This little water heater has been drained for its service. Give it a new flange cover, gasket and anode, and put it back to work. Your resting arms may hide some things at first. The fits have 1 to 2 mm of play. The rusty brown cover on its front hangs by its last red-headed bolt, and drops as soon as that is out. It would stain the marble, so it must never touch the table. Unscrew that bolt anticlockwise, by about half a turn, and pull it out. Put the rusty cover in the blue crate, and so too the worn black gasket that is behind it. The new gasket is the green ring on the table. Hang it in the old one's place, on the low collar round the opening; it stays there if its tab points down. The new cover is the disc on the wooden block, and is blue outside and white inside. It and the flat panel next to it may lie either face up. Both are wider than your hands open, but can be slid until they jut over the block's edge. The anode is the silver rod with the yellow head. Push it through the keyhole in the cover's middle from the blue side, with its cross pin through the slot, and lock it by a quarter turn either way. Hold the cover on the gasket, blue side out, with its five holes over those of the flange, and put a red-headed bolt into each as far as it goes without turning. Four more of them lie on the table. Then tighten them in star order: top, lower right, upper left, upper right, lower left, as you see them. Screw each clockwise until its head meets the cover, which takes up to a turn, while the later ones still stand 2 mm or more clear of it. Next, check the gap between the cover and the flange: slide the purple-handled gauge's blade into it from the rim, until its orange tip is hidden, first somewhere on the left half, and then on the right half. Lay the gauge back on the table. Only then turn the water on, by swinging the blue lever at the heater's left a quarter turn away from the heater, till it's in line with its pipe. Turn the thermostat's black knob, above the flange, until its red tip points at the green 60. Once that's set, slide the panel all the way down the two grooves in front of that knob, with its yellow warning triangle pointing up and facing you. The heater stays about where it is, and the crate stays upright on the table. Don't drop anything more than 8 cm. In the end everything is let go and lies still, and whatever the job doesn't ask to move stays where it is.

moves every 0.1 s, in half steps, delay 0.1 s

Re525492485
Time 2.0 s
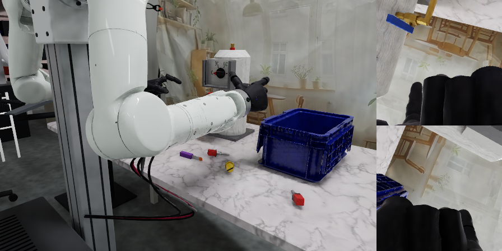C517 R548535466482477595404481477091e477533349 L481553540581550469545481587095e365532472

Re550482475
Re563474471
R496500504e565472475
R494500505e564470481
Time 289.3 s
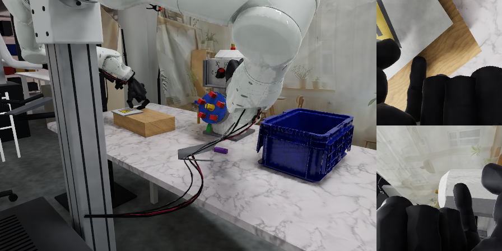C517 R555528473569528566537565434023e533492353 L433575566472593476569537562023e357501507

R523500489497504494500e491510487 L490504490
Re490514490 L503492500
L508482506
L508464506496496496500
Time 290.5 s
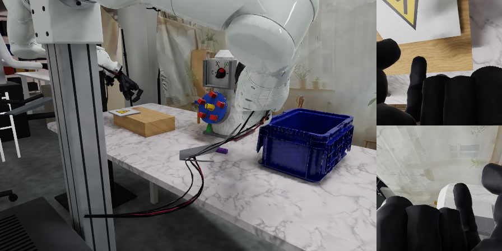C517 R561529471573527563536563432023e530494350 L429564565517578440552544573023e348496504

L461500487458454473500
L455504481458452473500e462492468
Re492514494 L454504477457452472500e457490463
Re490514493 L450506470456452473500
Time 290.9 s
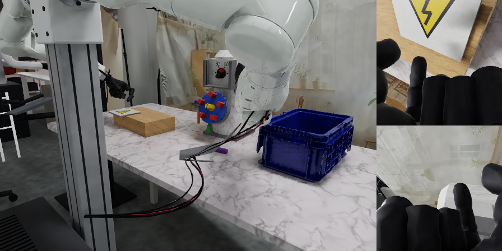C517 R561529471573526563537563432023e530495350 L423562562554551433539556573023e341494499

L447508467454454474500
L445512461456456476500
L443514460458456479500
L442516456460456480500
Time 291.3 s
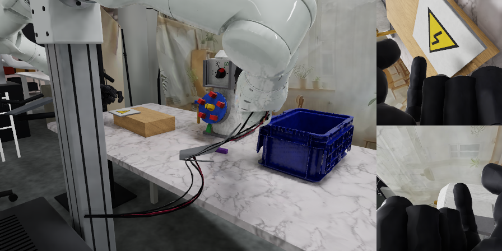C517 R561529471573526563536563432023e529496349 L414562557582517445529571565023e333491491

L439514453458456479500
Re490514495 L444518454455454481500
Re489516494 L448520456455454484500
L469522464455454490500
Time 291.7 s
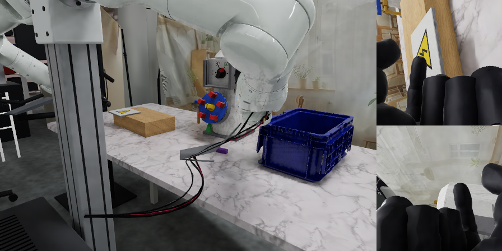C517 R561529471573526563537563432023e528497349 L404565549596492473521585549023e326492477

L485526473455454496500e488520434
L512528483455456501500e499528452
L527530494453456505500
L542530499454458507500
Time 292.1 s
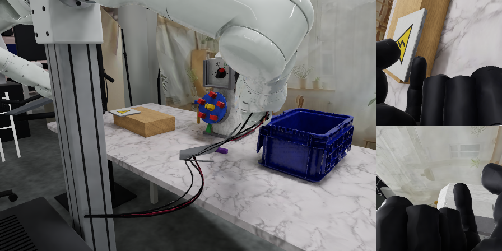C517 R561528471573526563536563432023e528498348 L401571545599489511508597524023e325496466

L550534500454460510500
Re492512497 L537518498473478503500
Re492510497 L521498499493496498500
hold
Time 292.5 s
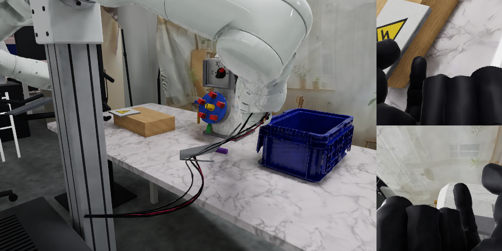C517 R560529471573526564537563432023e527499348 L408576546594500533500600501023e328504465

hold
hold
hold
hold
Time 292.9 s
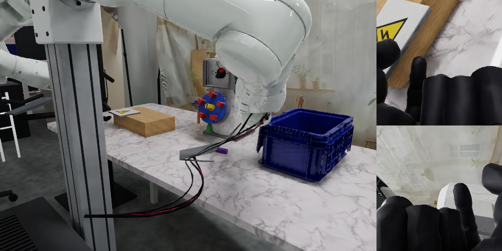C517 R561528471573526563536563432023e527499348 L408576545594500533500600500023e328504465

hold
hold
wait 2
L511502509
L519506518500502500500
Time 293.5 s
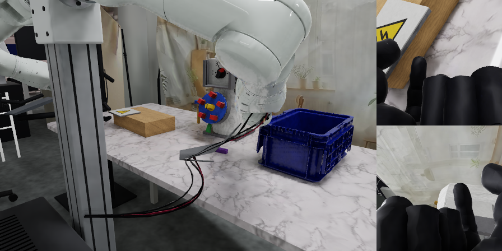C517 R561529471573526563536563432023e527499348 L409577545594500533500600500023e329504465

L515504513
L512502513
L514504512
L515502513
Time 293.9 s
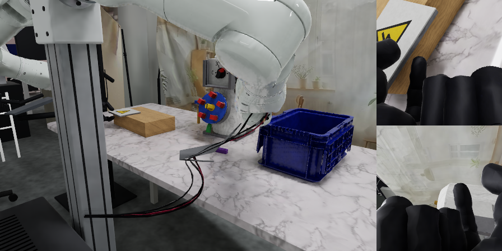C517 R561529471573526563536563432023e527499348 L412577548594500533501600500023e330506468

L510502510
L508502509
L508502509
L510502510
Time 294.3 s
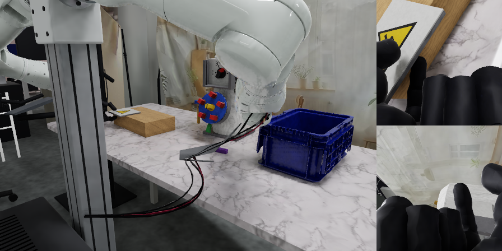C517 R561529471573526563536563432023e527499348 L414578550595499533501600500023e332508470

L510502510
L507502507
hold
L499500501500502500478
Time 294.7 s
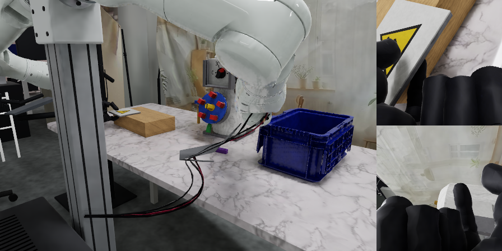C517 R561529471573526563536563432023e527499348 L416578551595499533501600500023e333509471

L497500500500502500478
hold
hold
hold
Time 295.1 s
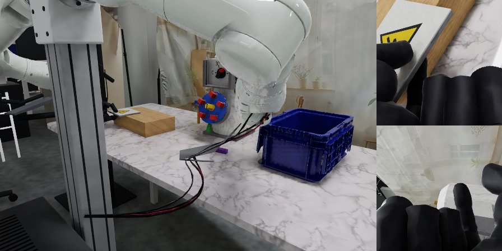C517 R561529471573526563536563432023e527499348 L415578551595499532501600500006e333508471

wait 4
R469502505499502528500 L499480499
R439504511495502556500 L496458496
R417500514495500568500 L512448481511506498498
R419498513496500566500 L527450464521512494498
R419498513495500565500 L553456431534520487498
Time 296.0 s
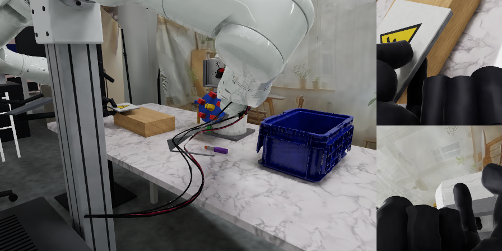C517 R550530473558554560508570429023e526498345 L416570549596497529501600506006e330506469

R420500514493500566500 L571458412546526485498
R420498514495500568500 L581460397547530483498
R423498514496500566500 L581460397546530485498
R423498514495502565500 L581460400546530485498
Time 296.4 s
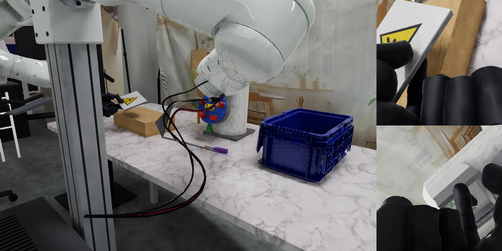C517 R534531475525578557474562426023e526498345 L430561534598482507514592538006e328504462

R425498513495502565500 L581460400547530483498
R423498514496500566500 L581460402547530483498
R426500514495502565500 L581458405547530483498
R427500513493502566500 L584456408547530483498e526538492
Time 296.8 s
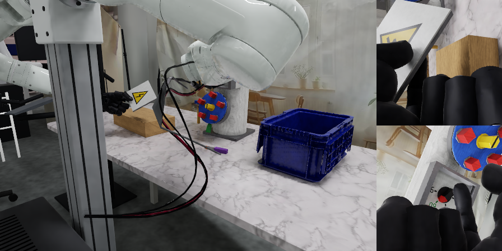C517 R519532478486583553448539424023e525502347 L445554514594476477533570563006e329506460

R427500513495502568500 L584454408549530482498e531544493
R430500513495502565500e475544515 L551470447526516487498
R430502513495502565500 L517488486506504495498
R430502513495502568500 L501498501
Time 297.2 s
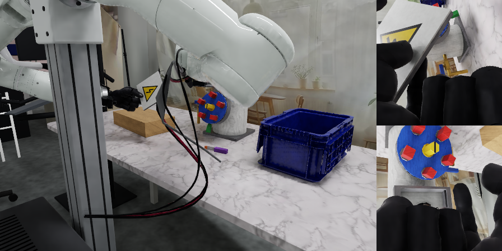C517 R503533481448569550435506424023e521509350 L457547500587476456550549571006e333512459

R430506513493504566500
R433508513493504566500
R432508512492502568500
R434510512492502568500
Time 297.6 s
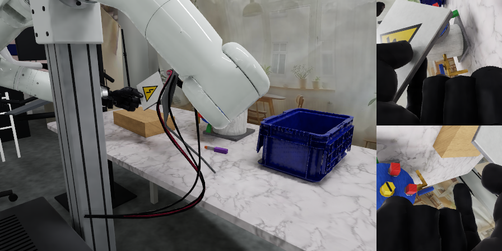C517 R488533483421538548440472425023e514518354 L457547500587476456549549572006e333512459

R433510513492504568500
R460510507494502538500
R490508501498502510500
R504504499
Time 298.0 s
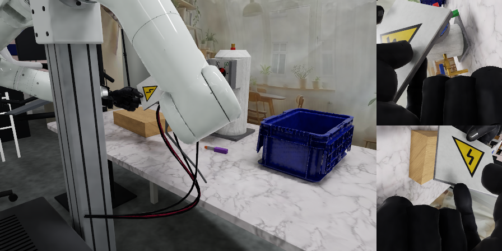C517 R477534485413511548453450427023e505526356 L458547501587476456549549572006e333512459

hold
hold
hold
R502504523499498501500
R503506544499496501500
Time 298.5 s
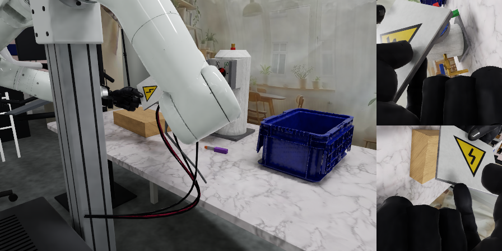C517 R478534486413511549453450427023e505526357 L458547501587476456549549572006e333512459

R502504552
R501506545499496499500
R498504530
R492504521
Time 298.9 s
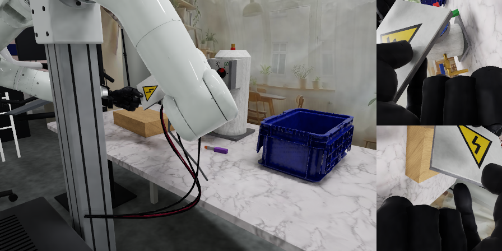C517 R478535494412511547455449427023e506528365 L458547501587476457549549572006e333512459

R487504518
R485504516
R491502511
R490502507
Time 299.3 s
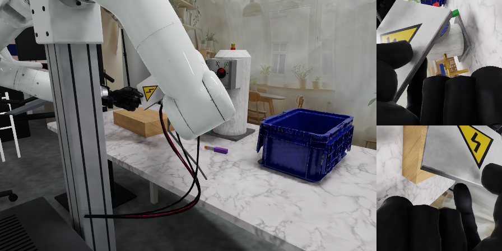C517 R476536497412511546455449426023e505529369 L458547501587476456549549572006e333512459

R488502508
R484502509
R486502508
R488502505
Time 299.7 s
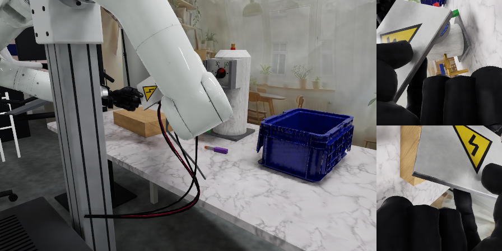C517 R474536499412511546455449427023e504529371 L458547501587476456549549572006e333512459

R494500503500500500475
R499500501500500500475
hold
hold
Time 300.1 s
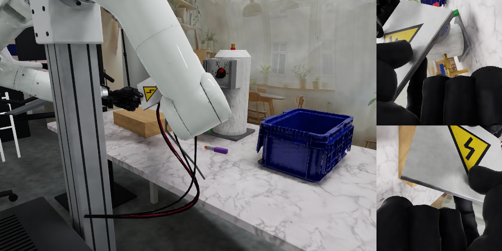C517 R473536499412511546455449426005e504530371 L458547501587476456549549572006e333512459

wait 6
L500500500500500500521
L500500500500500500521
L500500500500500500514
hold
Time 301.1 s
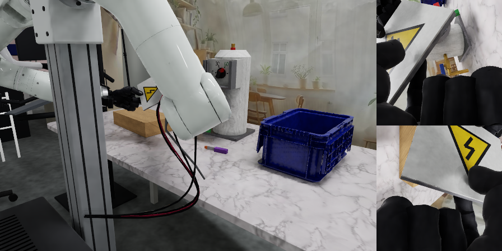C517 R473537499412511546455449427005e504530371 L458547501587476456550549572019e333512459

hold
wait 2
R531466504498498480499 L475508515
R562432508496496460499 L450514528
R583406513497496450499 L443518553503496503500
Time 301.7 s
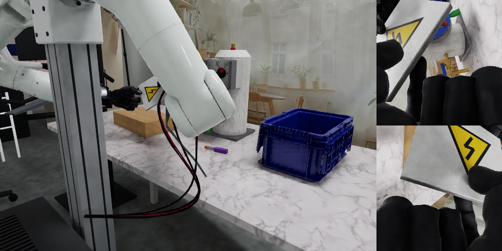C517 R477534499413520545451451427005e508527373 L455547502586475456550549571020e332511460

R579406511497496450499 L452514569505492506500
R579408511496496452499 L469502584508492506500
R579408511495496450499 L480494587508492506500
R582410511496496449499 L509474574500496503500
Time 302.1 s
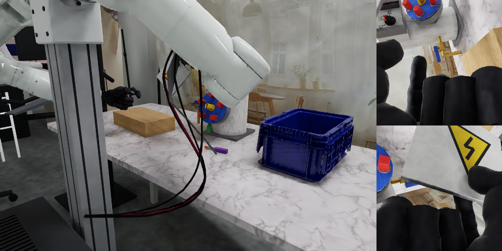C517 R492516501423550541440467427005e524512381 L447548516589478460546548575020e331508463

R583412510495496450499 L532460555493500501500
R583412510495496450499 L568436529486506497500
R582410511495498450499 L592420513479512495500
R582414511495498453499 L606410497478516494500
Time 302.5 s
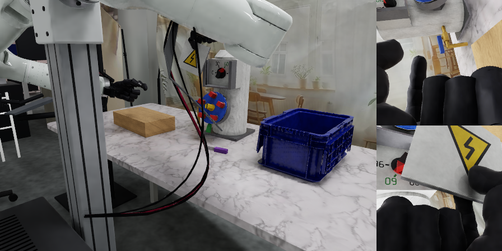C517 R508499503444575536434486426005e535494387 L455540525589475462546555570020e335510471

R580416510495498453499 L608410492478516494500
R567444516497500467499 L607412488476514492500
R552472523499500482499 L605412489475514491500e584548540
R537502528499500493499 L604412488475514491500
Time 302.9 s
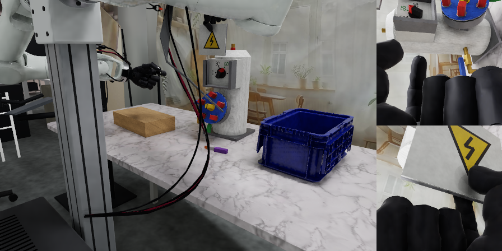C517 R522486506466588533434502425005e538481391 L476525524584465459554565554020e347517481

R534510531 L604412491475514491500
R521510519 L604414491475514493500
R511504506 L604416491475514493500
L564444495486508494500
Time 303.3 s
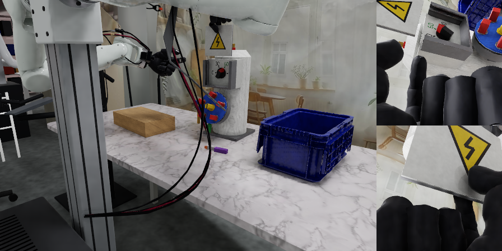C517 R527487510468589532434503425005e538480394 L496509521578453459561571534020e365525488

L523478501
L501504504
L500504500
hold
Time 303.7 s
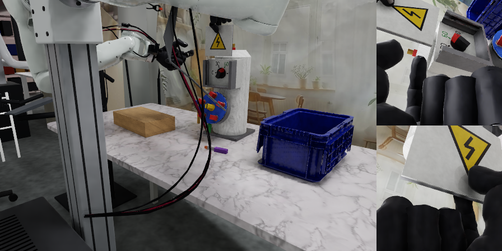C517 R527487510468589532434503425005e538480394 L501504521576449459564571530020e373526490

hold
R500506503
R500512503500498500499
R499516501
R500516500
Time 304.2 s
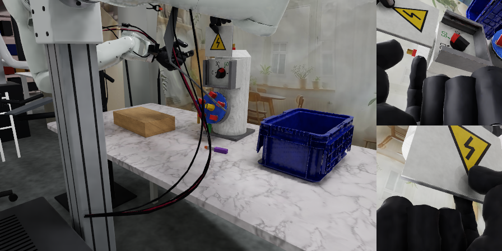C517 R527488511468589532435504424005e538481394 L501504521576450459563571530020e373526490

R501516501499498501499
R503512500
R501514499
R501514499
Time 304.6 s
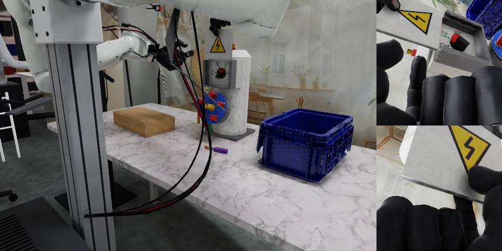C517 R527490511467589532435503424005e538482394 L501504521576450459563571530020e373526490

R500518497
R500518497
R499514499
R500512500
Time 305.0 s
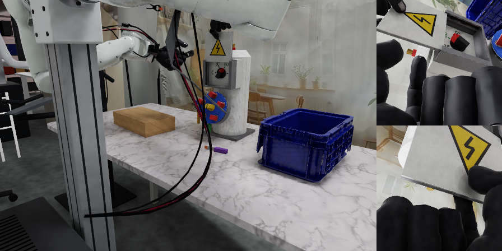C517 R527493511467589532436503424005e537483393 L501504521576450459563571530020e373526490

R500514500
R499514499
R500514497
R500514497
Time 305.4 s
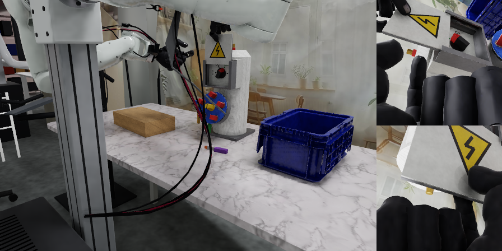C517 R527495511467589532436503424005e537484393 L501504521576450459563571530020e373526490

R499512499
R499512499
R500512500
R499516499
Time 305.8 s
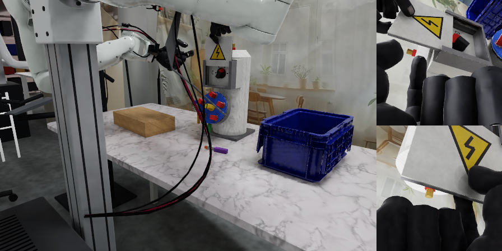C517 R527497511467589532435503424005e537485392 L501504521576450459563571530020e373526490

R500518497
R500512497
R499512499
R500514500
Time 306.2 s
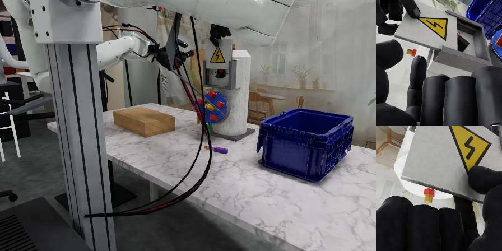C517 R527499511467589532435503424005e537486392 L501504521576450459563571530020e373526490

R499516499
R500516497
R500516497
R499518499
